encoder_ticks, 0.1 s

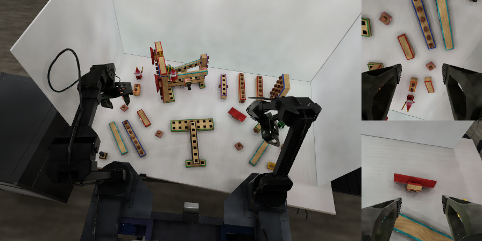R joints 6 22 35 -42 69 131, 259 -394 89, -32 -67 -67, -95 22 24, 60. L joints 7 -17 29 -3 74 -8, 280 311 264, 9 -3 -100, -26 96 -5, 55. Camera -197 31 996, 50 3 -87, 7 -100 1
2112,2296,2444,1572,2838,3541,60,2123,1852,2375,2009,2886,1952,55

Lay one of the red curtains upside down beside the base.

2122,2318,2441,1552,2842,3591,61,2154,1833,2407,2017,2872,1976,55
